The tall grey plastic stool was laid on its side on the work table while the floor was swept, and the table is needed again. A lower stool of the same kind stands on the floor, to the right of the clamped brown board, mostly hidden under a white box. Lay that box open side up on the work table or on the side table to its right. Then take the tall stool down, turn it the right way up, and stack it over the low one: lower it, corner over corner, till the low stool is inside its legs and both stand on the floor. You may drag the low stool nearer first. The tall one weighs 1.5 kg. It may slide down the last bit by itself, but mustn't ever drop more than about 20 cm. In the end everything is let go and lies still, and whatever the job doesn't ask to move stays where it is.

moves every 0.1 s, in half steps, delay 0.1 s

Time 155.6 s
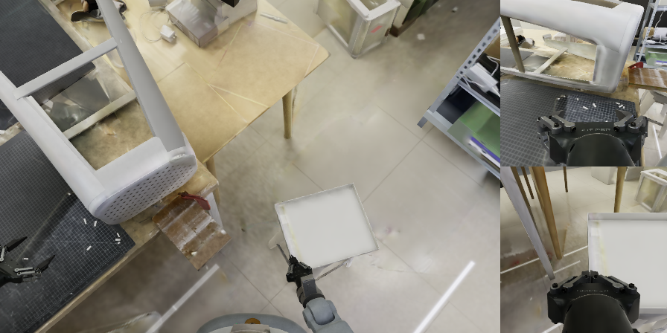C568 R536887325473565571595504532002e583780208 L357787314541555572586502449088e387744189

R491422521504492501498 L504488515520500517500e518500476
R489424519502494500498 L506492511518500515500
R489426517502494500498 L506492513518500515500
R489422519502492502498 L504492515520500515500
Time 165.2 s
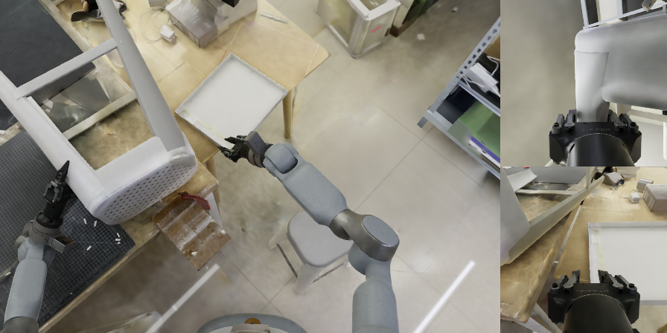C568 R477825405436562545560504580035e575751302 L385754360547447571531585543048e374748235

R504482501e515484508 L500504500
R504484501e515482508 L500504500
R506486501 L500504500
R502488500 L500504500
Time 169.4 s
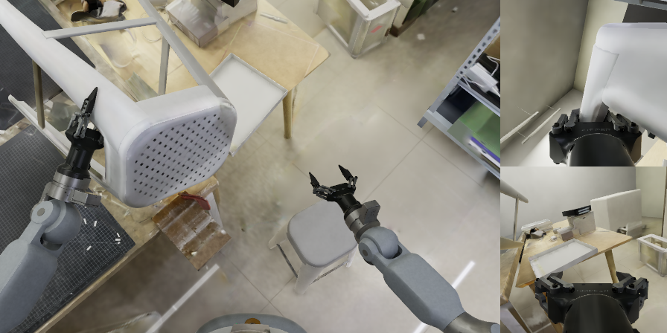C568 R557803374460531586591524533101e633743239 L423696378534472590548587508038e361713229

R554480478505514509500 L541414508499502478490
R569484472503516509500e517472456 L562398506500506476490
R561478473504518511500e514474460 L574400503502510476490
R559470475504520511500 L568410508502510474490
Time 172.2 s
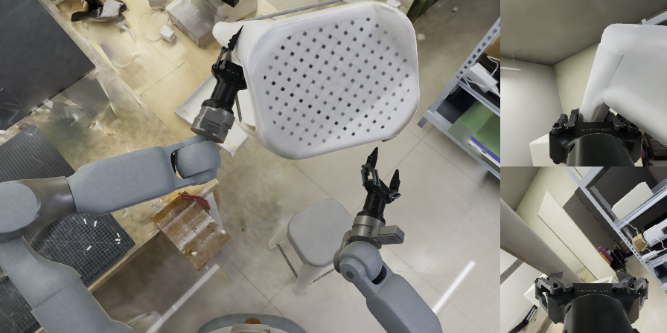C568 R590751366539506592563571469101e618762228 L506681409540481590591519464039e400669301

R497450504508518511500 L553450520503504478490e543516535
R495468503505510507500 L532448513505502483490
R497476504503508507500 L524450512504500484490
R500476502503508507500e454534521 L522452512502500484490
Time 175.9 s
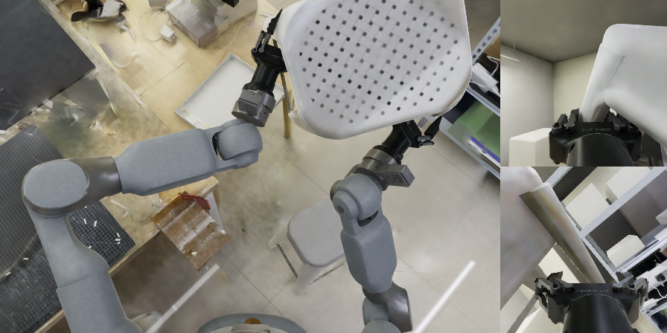C568 R606705385562492578562566457097e583775269 L522677415540477589592503460040e414672311

R511478506519500521471e469502517
R502486500522498528478
R502484500522498526494
R502486500514498514460
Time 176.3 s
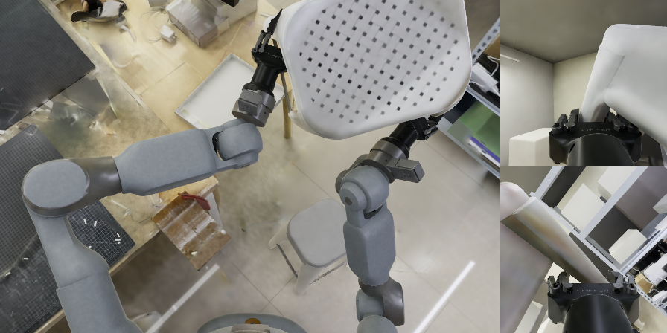C568 R607702385562492578551579467072e580775272 L522677415540477589592503460040e414672311

R500494500503500505460e505496505
R502496498500500502460e512494504
R500492500502500500460 L498504502
R500492498504500501460 L498504502
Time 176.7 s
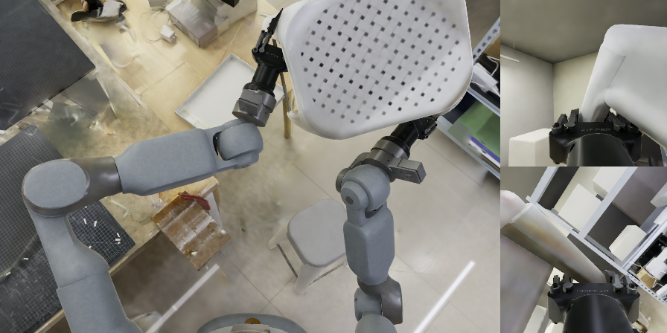C568 R607702386562493578550580468058e579775272 L522676414540477589592503460040e414672311

R500492498504500501460 L498504502
R500492498 L498504502
R500492498 L498504502
R500494498 L498504502
R500494498 L498504502
R500494498 L498504502
R500494498 L498504502
R500494498 L498504502
R500494498 L498506502
R513514480495500503490 L515520484495500503490
R527532460491498507490 L529534468489498506490
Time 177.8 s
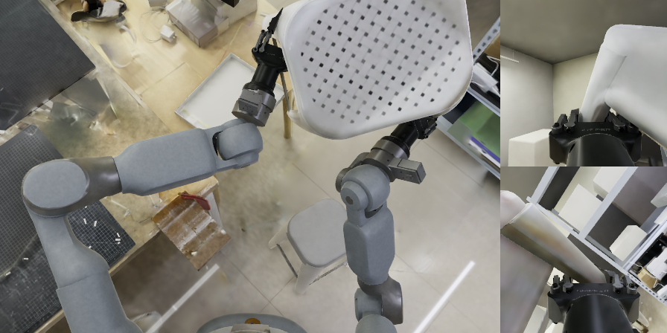C568 R608704384562495578549580466058e580776270 L524677412540479589592503460040e415672311

R529534458491500509490 L533534467489498508490
R529532456491500507490 L533532467489500506490
R532538452491500509490 L536538463489498508490
R529534458491500507490 L531536468491498509490
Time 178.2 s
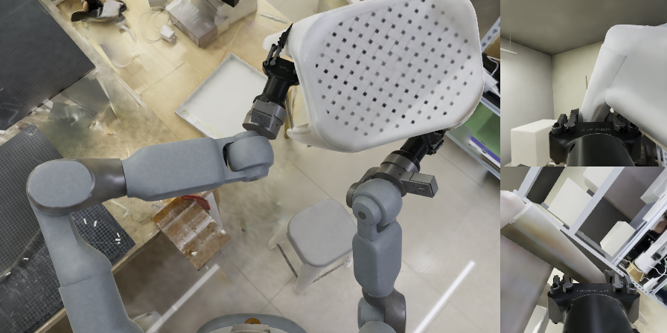C568 R613711376561503579545580461058e582778264 L530682406540486591592504461040e418670312

R529530458491500507490 L532534466491500509490
R531538454489498506490 L536542463486498510490
R531534458491500507490 L533538469489500508490
R529532456491500507490 L533536469491500509490
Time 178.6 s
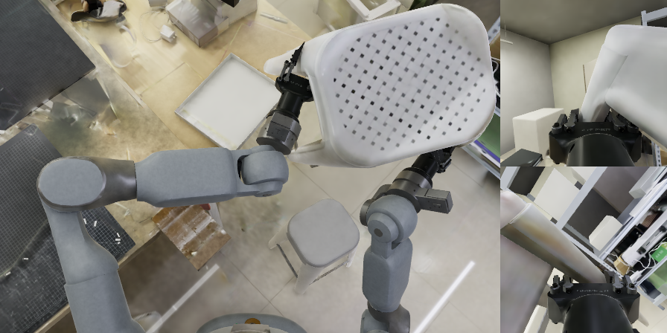C568 R618718368560512579542579456058e583780256 L536688400540495592592506461040e423668313

R531540454491500507490 L534542465488498510490
R528534460493500505490 L531538468491498509490e526512512
R528532460491500505490 L531538470491498509490e526518512
R531538454489500506490 L533546467489498508490
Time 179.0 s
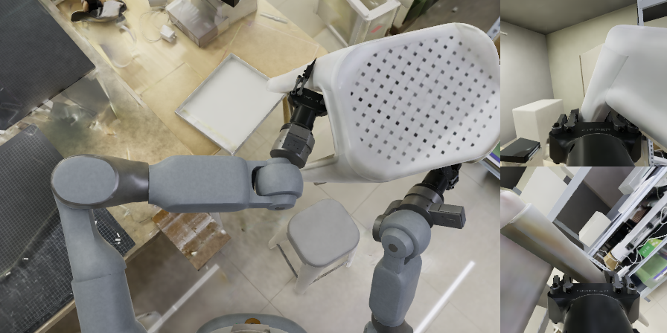C568 R624726360559520578538578451058e583782249 L543694393539503592592507461041e429668314

R529532458491500505490e495508469 L531540470491500509490
R518520473493500503490 L517538484498500514540
R510516485 L503542492503500523540
R510516489496498497490 L497552491502500525540
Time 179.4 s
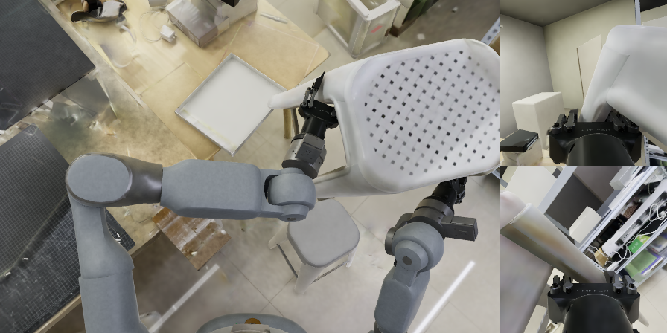C568 R628733354558527577535577446058e583783244 L546698390537508592592512462062e433669316

R505512491 L501560482501502522530e509516507
R505510491498496498490 L490566458498502516515e499524508
R506508489 L481570440494500511507
R505502491500498498490e516496474 L485562441495502509500
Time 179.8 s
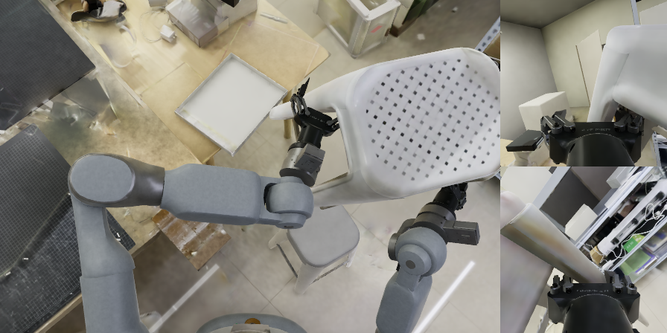C568 R630738352557529577537575444058e583783238 L543705383536510593591518463091e433671316

R505504491498498498490e516496472 L489562444495502507500
R508508489 L484562445495500507500
R508510487498498498490 L487566439493502509500
R506510487 L487564437493504507500
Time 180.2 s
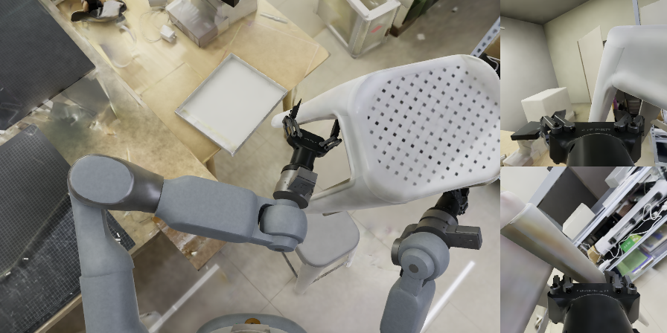C568 R631741350557531576537573443058e585783232 L540711375534512593592517464091e430672316

R507526483496494497490 L478550432495516507500
R509542479492492497490e511492431 L471534427496528510500
R509544479492494497490e514488435 L471526437499526508500
R500546488491494495490 L466524444499526508500
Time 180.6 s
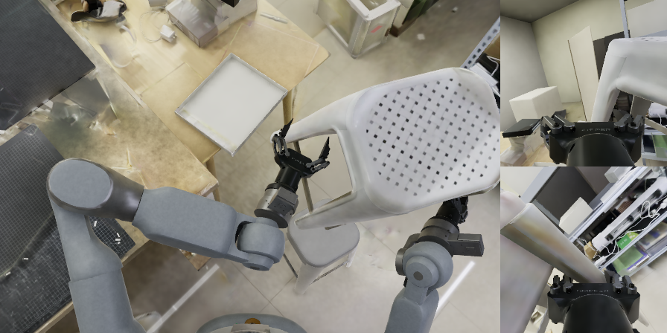C568 R633750346555534577540570440058e585782222 L534714364546512588587517453091e418672312

R484554496491490495490 L455526451496528510500
R476560498489486494490 L448520458499526508500
R469562501489486494490 L450524456499528508500
R465560507491488493490 L446526457496528510500
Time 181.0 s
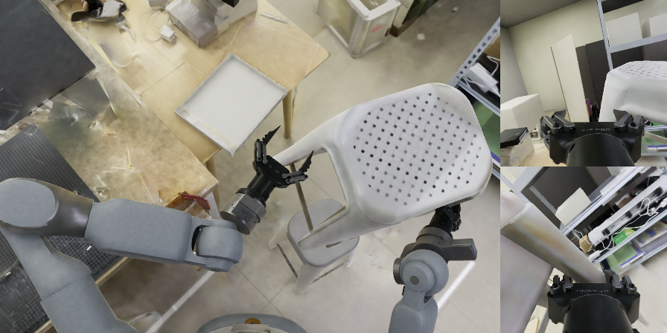C568 R630762344551538577547563438058e586780212 L525712357562511578575518437091e397672300

R460560510491486495490e512484463 L445526461497524508500
R460560510490486496490e515484468 L470528473495514507500
R464556511491486495490 L490534486495504507500
R464552511491488495490 L502530486497502508500
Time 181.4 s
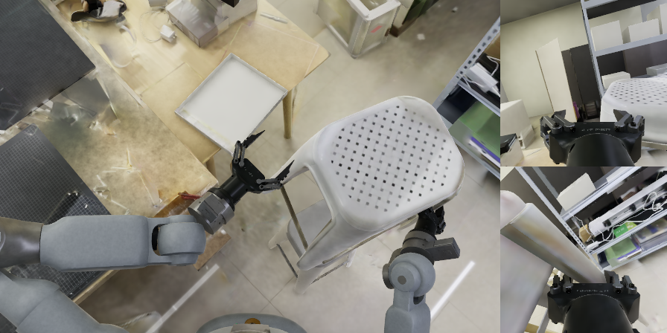C568 R623777345545543578556555438058e587778205 L518711354570511571569519430091e382675288

R475532506494492497490 L502534488495502507500
R479522507498494498490 L502534488495502507500
R480516509498494498490 L502532490495502507500
R479524507496492499490 L501524492
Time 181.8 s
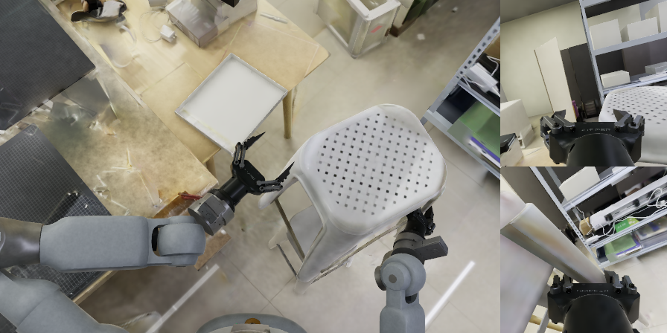C568 R619783346544545578559552438058e587777203 L518713353570513571568519429091e382674288

R483518507498492498490 L501514496
R485512506498494498490 L503508496
R487508504 L500504498
R489502504500496500490
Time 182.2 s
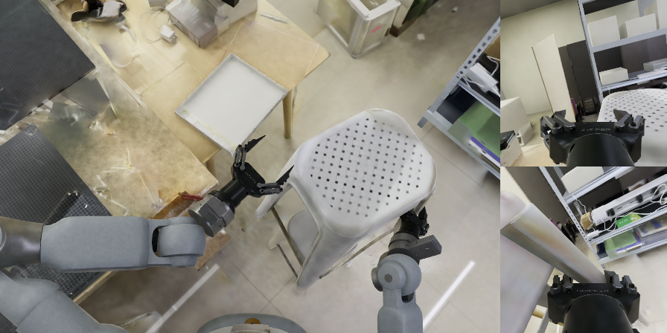C568 R617787346542546578562549438058e588776202 L518715352570515570567519429091e382675288

R489502504
R489502506500496500490
R487504506
R489502506500496498490
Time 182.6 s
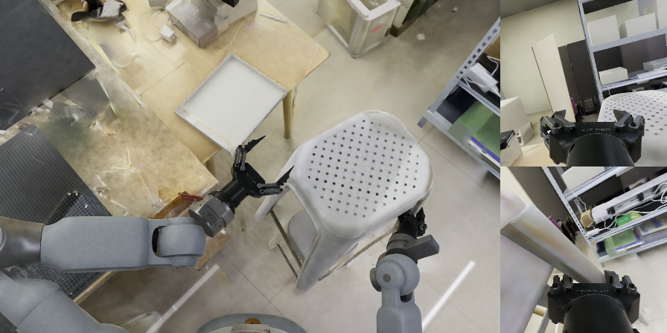C568 R616789346541547578563548438058e588776202 L518715352570515570567519429091e382675288

R491498507
R493494505
R495492503
R495492505
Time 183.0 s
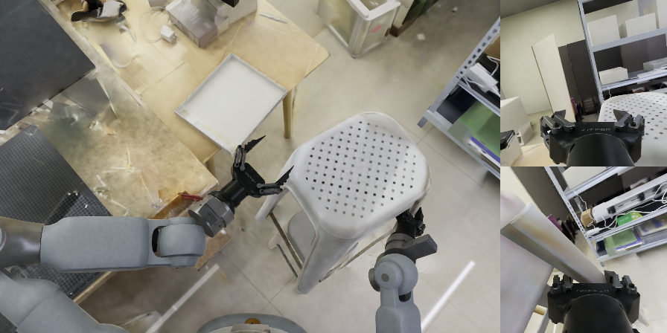C568 R616790346541547578563547439058e588776202 L518715352570515570567519429091e382675288

R495490505
R495492503
R495492503
R497494504
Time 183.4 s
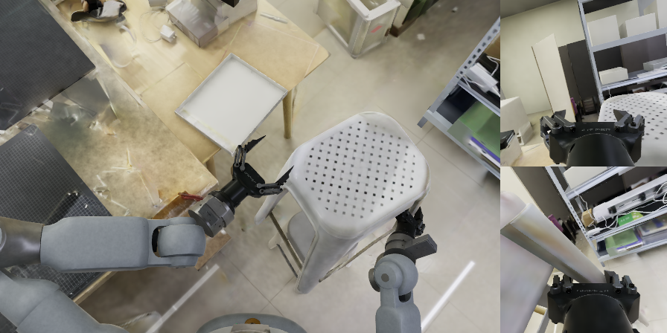C568 R615789347540547579564547439058e589776202 L518715352570515570567519429091e382675288

R498496502
hold
hold
hold
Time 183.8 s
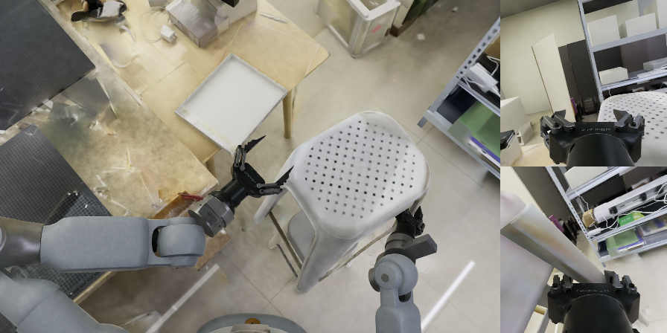C568 R615789347540546579564548440058e588775201 L518715352570515570567519429091e382675288

hold
R500530500
R500560498
R502568490
R502576488494504501490
R501572494
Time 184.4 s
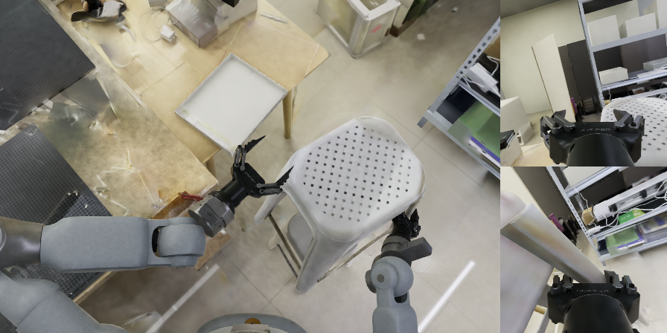C568 R615800347541545579563549440058e587775199 L518715352570515570567519429091e382675288

R499564494
R501570492
R503574496
R501582492
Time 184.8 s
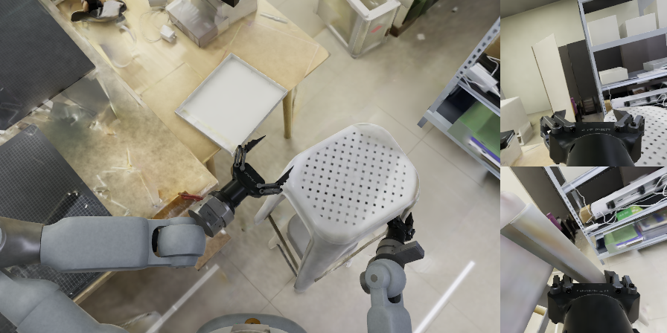C568 R615812347541545579563549440058e585776198 L518715352570515570567519429091e382675288

R500586490
R501584492
R501584494
R501582494
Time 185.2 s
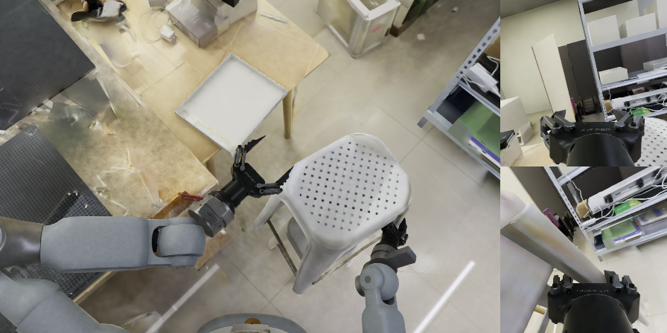C568 R615825347541546579563548439058e583776199 L518715352570515570567519429091e382675288

R499580496
R499580496
R499582496
R501582496
